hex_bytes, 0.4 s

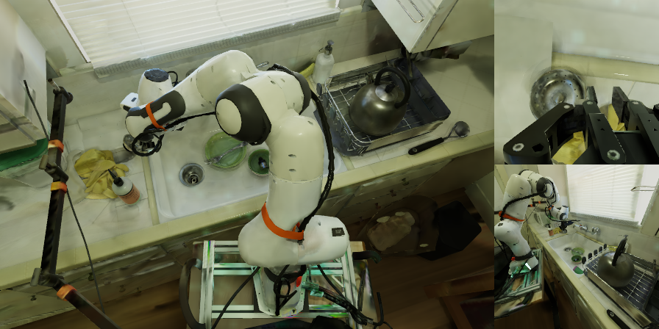R -379 1003 583, -36 92 -13, 39 2 -92, 24. Camera 1075, 0 89 45, 100 0 0

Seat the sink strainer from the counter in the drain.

7E56BD80983271186BB7C
